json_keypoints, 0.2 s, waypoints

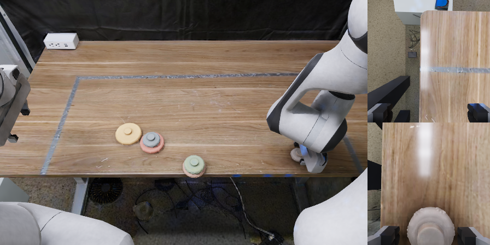R 359 -343 30, -1 2 -100, 100 0 -1, 58. L 342 487 224, 0 0 -100, 100 0 0, 77. Camera -98 54 781, 62 -1 -79, -2 -100 0
{"right": {"points": [360.3, -344.6, 150.3, 319.7, -342.7, 30.9, 397.6, -342.7, 29.8]}, "left": {"points": [341.5, 487.7, 343.6, 390.7, 487.4, 223.9, 293.5, 487.3, 223.4]}}

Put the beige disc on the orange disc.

{"right": {"points": [360.7, -345.3, 149.1, 322.3, -345.6, 29.1, 399.7, -345.6, 29.2]}, "left": {"points": [341.5, 487.7, 343.6, 391.1, 487.4, 223.8, 293.1, 487.3, 223.4]}}
